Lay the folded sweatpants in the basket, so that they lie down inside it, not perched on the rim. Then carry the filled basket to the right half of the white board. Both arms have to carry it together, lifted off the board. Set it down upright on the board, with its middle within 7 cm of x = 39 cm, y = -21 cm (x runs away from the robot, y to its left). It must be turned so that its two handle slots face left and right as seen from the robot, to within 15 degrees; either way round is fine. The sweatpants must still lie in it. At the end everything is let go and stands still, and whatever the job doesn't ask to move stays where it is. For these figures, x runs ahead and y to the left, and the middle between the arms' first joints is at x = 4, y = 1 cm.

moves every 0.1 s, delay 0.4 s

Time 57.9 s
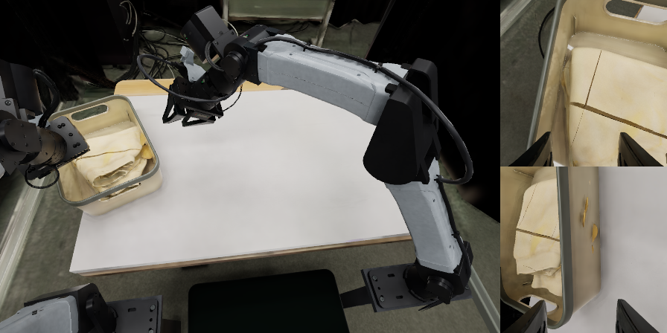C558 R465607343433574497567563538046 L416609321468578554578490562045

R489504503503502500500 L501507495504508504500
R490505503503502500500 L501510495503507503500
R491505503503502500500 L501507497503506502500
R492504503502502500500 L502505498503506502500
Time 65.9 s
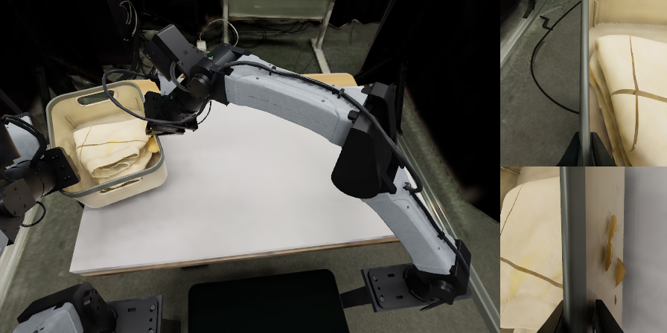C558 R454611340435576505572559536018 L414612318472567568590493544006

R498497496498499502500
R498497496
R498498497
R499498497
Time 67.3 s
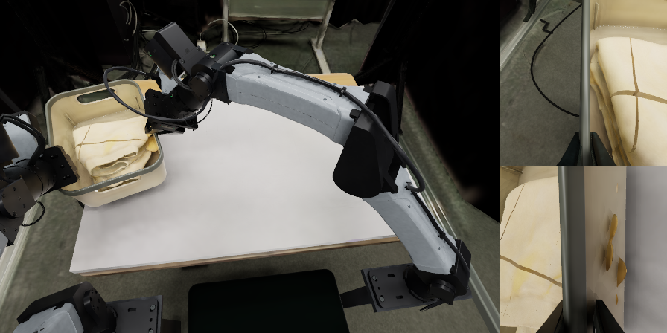C558 R454610340434575504571561535018 L414611318471566569590493544006

R540501492499512491500 L531502512499514500494
R543503491499513490500 L533502514499516501494
R542506490498514489500 L533501515499518503494
R540507489498514489500 L531499515499518505494
R539508489499514489500 L532498517500519507494
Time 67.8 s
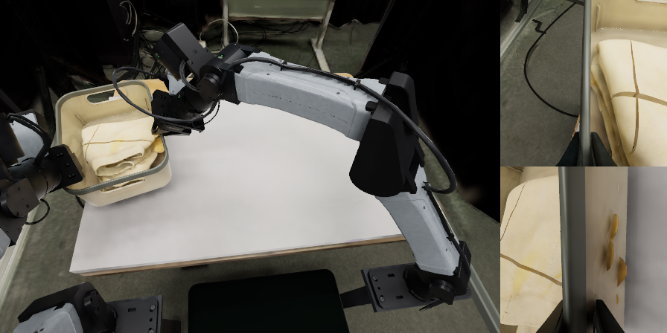C558 R462609338437577508575559528019 L420611320479566572592489537007

R541510488498514488500 L535498518500521507494
R538512488498513487500 L533499517500520508494
R538513487498512487500 L534498517501521509494
R538514488498512487500 L536497519501521509494
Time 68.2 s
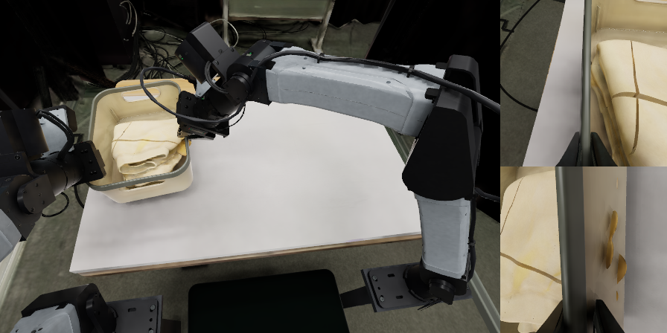C558 R475607336444582514583554513019 L431612325493567574597486522007

R536515489498510487500 L535497518501521509494
R535515490498510486500 L536497519502521509494
R535517490498510486504 L537496520503522510494
R534517490498508486500 L537497519503521509494
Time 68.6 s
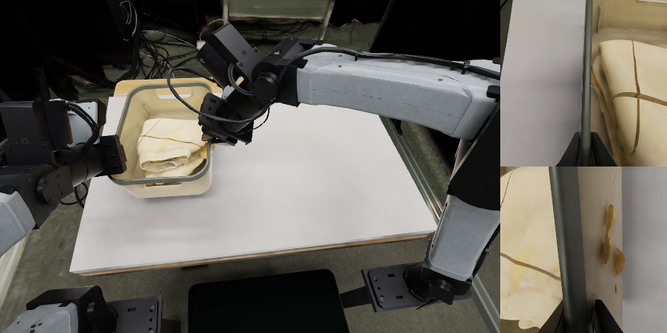C558 R489606332453587517587548493017 L443612330508567574599484504007

R534517491497508486500 L538496519504521509494
R534517492497508486500 L540496520505521509494
R533517493497507487504 L539496520505521509494
R532517493497507487500 L540496520505521508494
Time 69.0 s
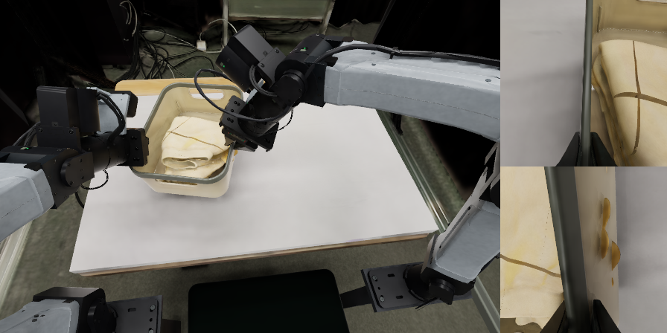C558 R500606329462591517588541475015 L455612335521567571598484486007

R532518493495507487500 L542495521506522509494
R532518493494508487500 L542494521507522509494
R531518494493508488500 L542493521508521509494
R530518494493508489500 L543493521508521509494
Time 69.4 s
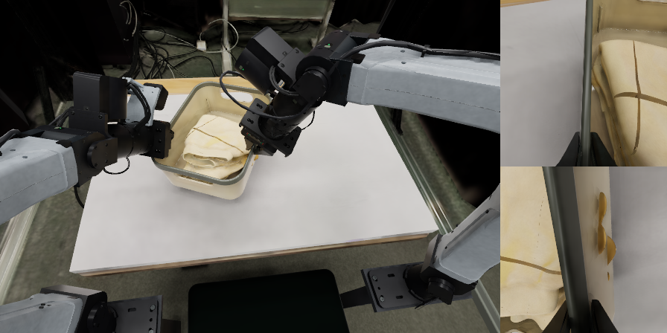C558 R511605326470594516585534459013 L468613341533568566594483470007

R530519495492508489500 L544494521509521508494
R529519494491508490500 L545495520508521508494
R529519494491507490504 L545496518508521507494
R529518494490507491500 L546495518508521507494
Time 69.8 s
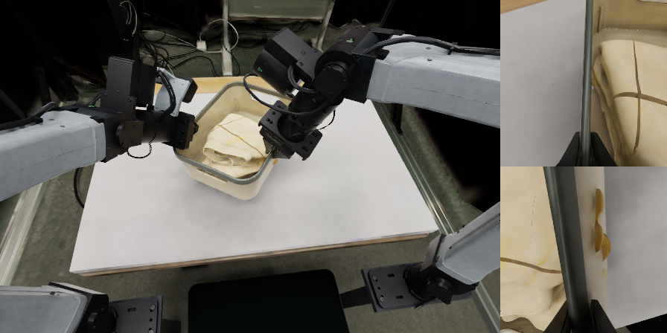C558 R521605324477597512579526444013 L481612347544568559587483454007

R529518495491507491500 L546496516508521506494
R528518496491508492500 L547496516508520506494
R529518496491508492500 L547497515507520506494
R521517497493504492500 L535497511507516506494
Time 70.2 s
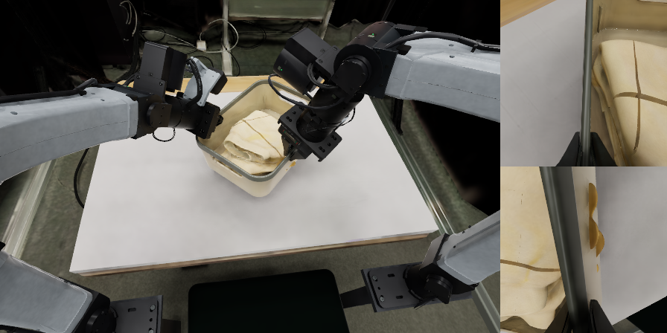C558 R530605323481598507570518431011 L495612353554567552578484439007

R521517498495504493500 L535497510508516505494
R523518499496505493500 L539498511507516505494
R529518500496507492500 L547499513507518504494
R522518500497503492504 L535499511507515504494
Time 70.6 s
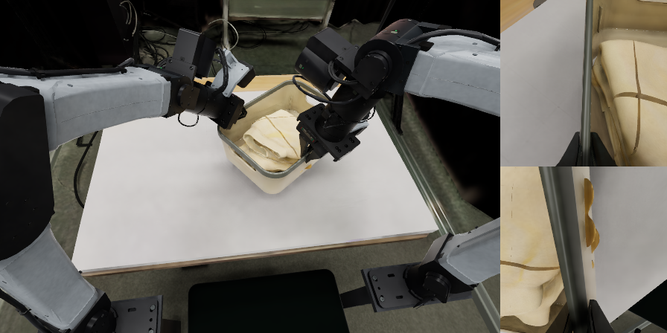C558 R538605323482598503558513420011 L508612358561567543567485427007

R521519501497503492500 L535500510507514504494
R524521502497505492500 L538501510507515504494
R528522503497507491500 L546503513507517503494
R523521502497504491500 L535503509507513503494
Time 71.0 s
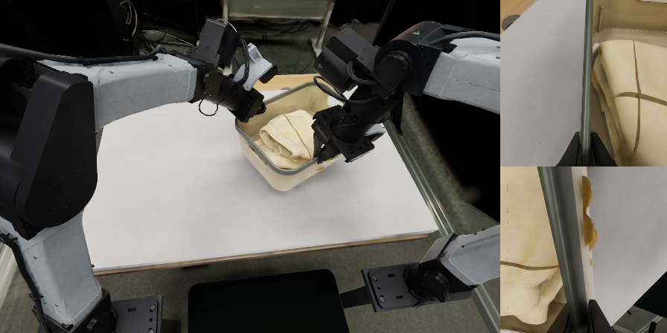C558 R544605322482598503548512413010 L519611361566566535557486419007

R523522503497504491500 L535503508507513502494
R524524504497505492500 L537505509507514503494
R528525504497506491500 L544507511507515503494
R524524502496503491500 L536507507506513502494
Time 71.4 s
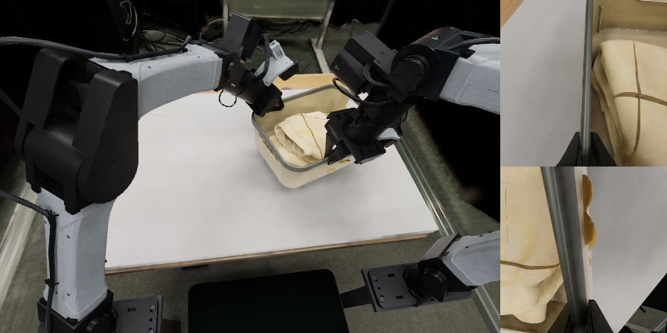C558 R550607322482598504537511408010 L531613365570566526545487412007

R521526502496502491500 L530509505506511502494
R518527503497501491500 L526510504507510502494
R519528502497501491500 L526511503506510502494
R518526500496500491500 L524511501505509502494
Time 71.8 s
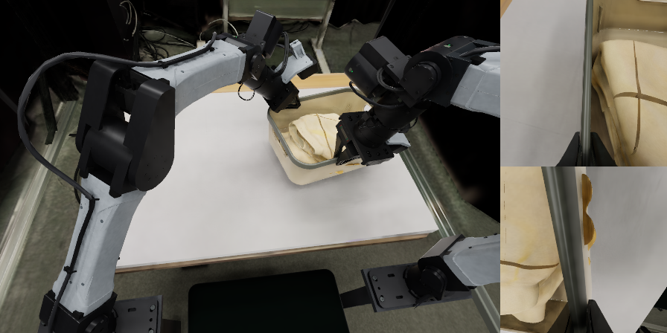C558 R556609324482598506526511404009 L541614368572567518535487407007

R517524500496499491500 L521510500505508501494
R514521499496497490500 L515507499505506501494
R512522499496496491500 L510508498505505502494
R510523499496495491500 L507510498504504502494
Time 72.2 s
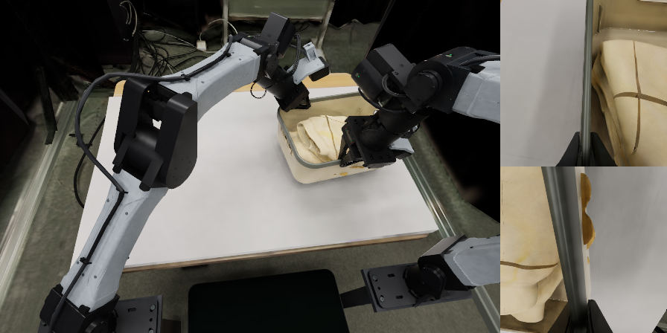C558 R559612325481598508519512402009 L548617370573567514528489405007

R510526499496494491500 L507513497504503502494
R511527498496494490500 L507514497504503502494
R511527498496494490500 L506517496503503502494
R510526496495494490500 L505517494501502503494
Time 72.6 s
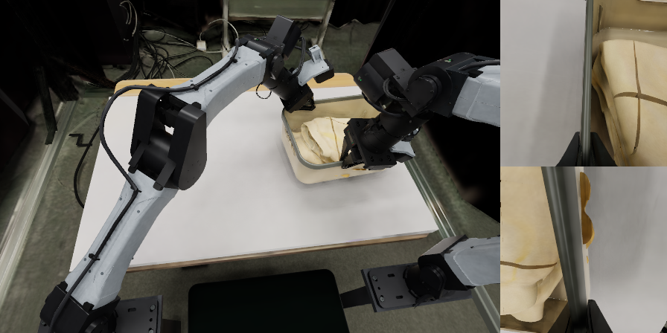C558 R559614325481598508516512402009 L550619371574566512525489404007

R510523496495494490500 L504515494501502503494
R510522496495494490500 L504512494501502503494
R510521496495494490500 L504512494501502504494
R510521496495494490500 L504512494501502504494
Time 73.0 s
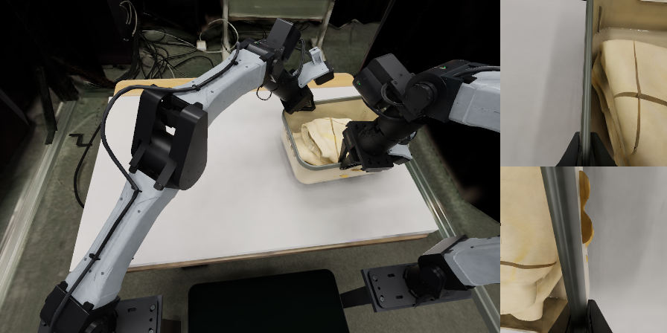C558 R560616326481598510516513402009 L550620372575565513524491403007

R510520496495494490500 L504512494501502503494
R510520497495493490500 L504511495501502503494
R510519498495493490500 L503511495501501503494
R510515498497494491500 L502509496
R509510499499495493504 L501505496
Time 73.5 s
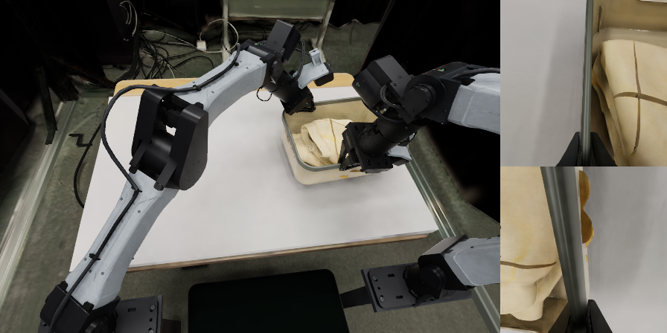C558 R560617325481598509515512402009 L551620371575565513524492403007

R508505501501496494500 L501500497
R507503501501497495500 L500500498
R506503501501497496500 L500500498
R505502501501498496500 L499500498
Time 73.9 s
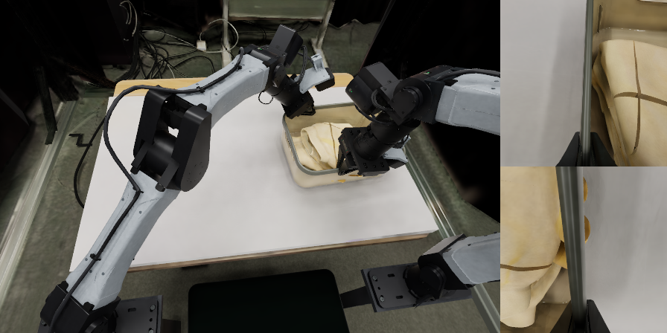C558 R560621324484599504519507402007 L551623371573567514523494403007

R505502500501498497500 L499500498
R504501501501498497500 L499500498
R503501500 L499500497
R503501501 L499500497
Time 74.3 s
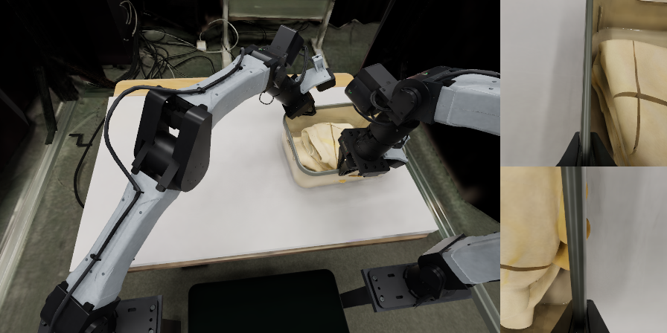C558 R561621325485599504520507402007 L552623371573567514524494403007

R503501501 L499500497
R503501501 L500500498
R503501501 L500500498
R503501501 L500500498
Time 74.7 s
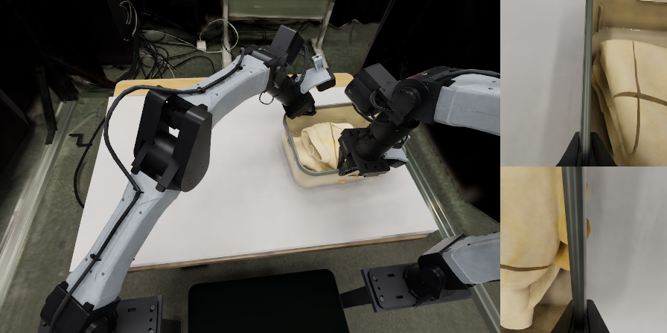C558 R561621325486599504520507402007 L551623371573567514524494403007

R503501501 L500500498
R503501501 L500500498
R503501501
R503501501
R502501501500499498539 L500499499500501500539
R502501501500499498539 L501499499500501500539
R501500501500501500520 L501498503503502500525
R499497501500503502500 L498499508506501501500
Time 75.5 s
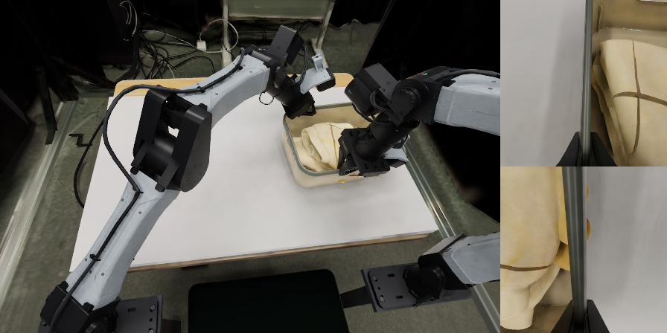C558 R561621325486599504521507402007 L551623371573567514524494403007

R498497500500503502500 L498498509507501501500
R498497500500503503500 L498499509507501501500
R498497500500503503500 L498499509506501501500
R498497500500503502500 L497500508505500501500
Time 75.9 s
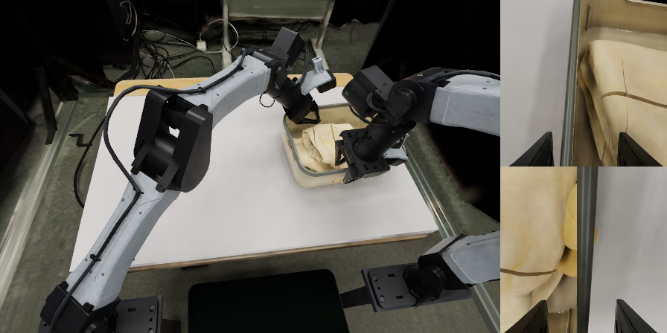C558 R562622325490599504525507403044 L552623368574567509524487404045

R498497499 L497502506503499501500
R500482499 L485492502
R502468498 L473477498
R500454502502500503500 L464463492
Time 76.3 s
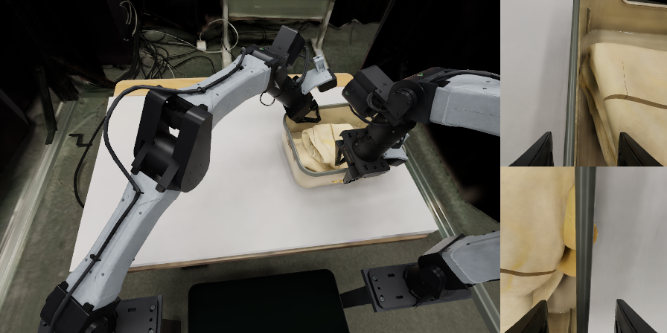C558 R562622325490599504523507403044 L553621369575566511522492403045

R498449508505500504500 L457444493
R498450508504499503500 L456437489503500498500
R498451506504499502500 L456442484502501497500
R498466507504499502500 L471464485
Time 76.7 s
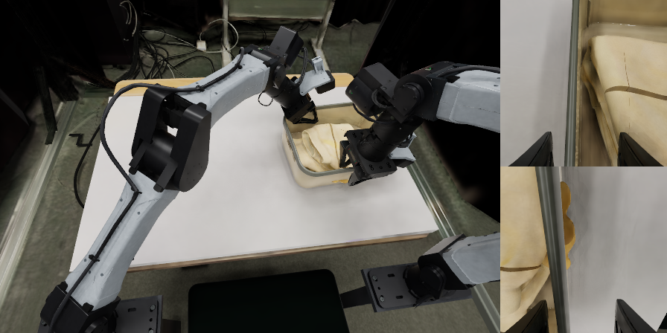C558 R563616322490600501522503403044 L548622368572569510522491403045

R498482507503499502500 L485482489
R499492505 L494496491497502499500
R499494504 L496500490496501500500
R498494504 L497499491497501499500
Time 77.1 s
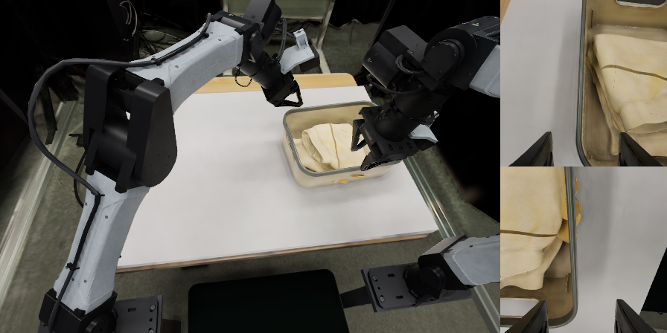C558 R563601323489599503521506402044 L534604367573567515524496403045

R498495504 L497498492497501499500
R499496503 L498495494
R500498502 L499490496
L500491498
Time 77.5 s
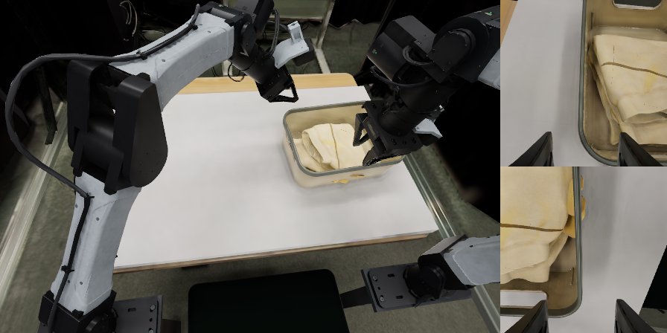C558 R563600323488599504521506402044 L533604366572568514523495403045

L500494498
hold
hold
L499502500
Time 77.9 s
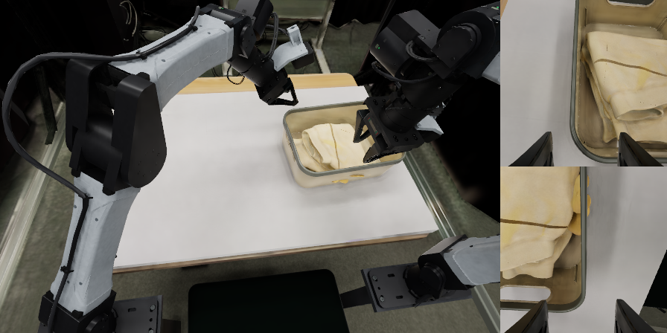C558 R563599324487599505522508403044 L533603364573567512522493403045

L499502500
hold
hold
hold
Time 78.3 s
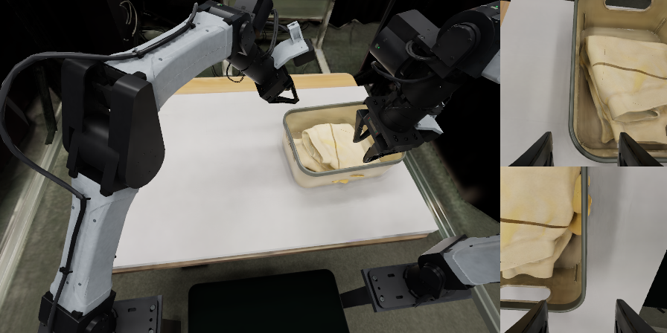C558 R563599324488599505522507403044 L533602364574567512522494403045

hold
hold
hold
hold
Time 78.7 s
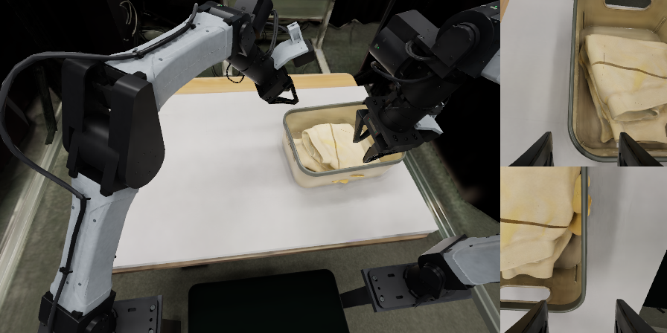C558 R563599324488599505522507403044 L533603364573567512522493403045

hold
hold
hold
hold
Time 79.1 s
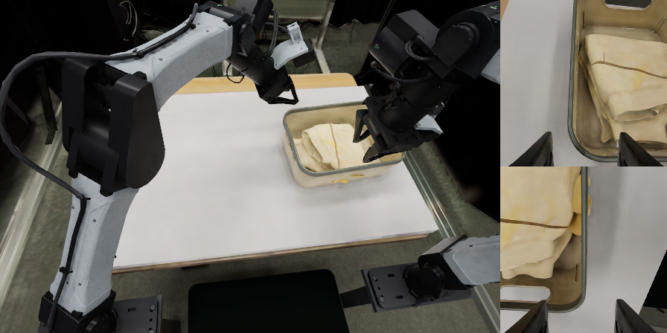C558 R563599324488599505522507403044 L533603364573567512522493403045

hold
hold
hold
hold
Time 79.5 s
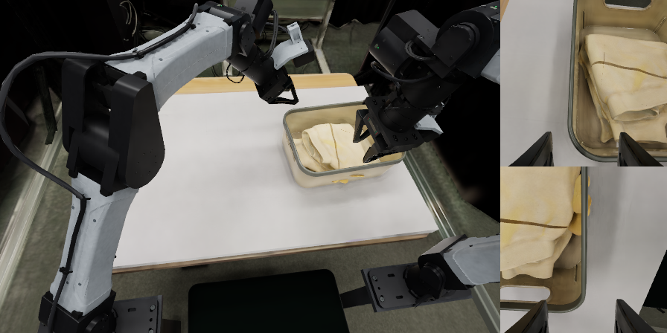C558 R563599324488599505522507403044 L533603364573567512522493403045

done
